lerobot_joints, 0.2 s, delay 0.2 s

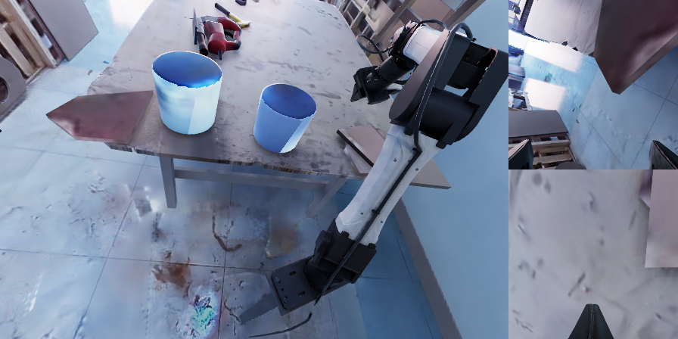R joints -43 121 111 -53 -9 49, 397 -639 149, 42 -18 -89, -91 -4 -42, 0. L joints 8 113 58 24 42 82, 494 263 101, 72 -58 -38, -57 -18 -80, 71. Camera -28 -34 507, 51 -39 -77, -37 -91 21
{"right_j1.pos": -42.5, "right_j2.pos": 121.3, "right_j3.pos": 110.6, "right_j4.pos": -53.3, "right_j5.pos": -8.7, "right_j6.pos": 49.4, "right_grip.pos": 0, "left_j1.pos": 7.7, "left_j2.pos": 112.6, "left_j3.pos": 57.8, "left_j4.pos": 24.3, "left_j5.pos": 42.0, "left_j6.pos": 81.7, "left_grip.pos": 72}

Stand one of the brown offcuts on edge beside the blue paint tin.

{"right_j1.pos": -45.2, "right_j2.pos": 133.6, "right_j3.pos": 121.7, "right_j4.pos": -50.9, "right_j5.pos": -7.2, "right_j6.pos": 68.0, "right_grip.pos": 0, "left_j1.pos": 6.4, "left_j2.pos": 130.1, "left_j3.pos": 69.9, "left_j4.pos": 32.5, "left_j5.pos": 54.3, "left_j6.pos": 100.5, "left_grip.pos": 71}
